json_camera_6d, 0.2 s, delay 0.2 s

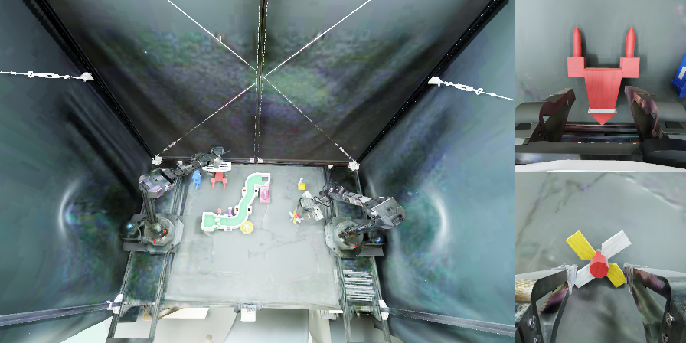R 220 227 1210, -68 56 48, -40 -83 39, 43. L -216 13 1306, 0 37 93, -100 -2 1, 63. Camera 1226, 2 -45 -90
{"right": {"position": [0.220, 0.227, 1.210], "rotation": [-0.615, -0.073, -0.785, -0.402, -0.828, 0.392], "gripper": 0.043}, "left": {"position": [-0.216, 0.013, 1.306], "rotation": [-0.021, 0.927, -0.375, -1.000, -0.018, 0.011], "gripper": 0.063}}

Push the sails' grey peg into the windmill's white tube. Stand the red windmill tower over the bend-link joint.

{"right": {"position": [0.216, 0.240, 1.214], "rotation": [-0.621, -0.096, -0.778, -0.404, -0.812, 0.422], "gripper": 0.044}, "left": {"position": [-0.220, 0.024, 1.319], "rotation": [-0.021, 0.918, -0.396, -1.000, -0.023, -0.001], "gripper": 0.064}}
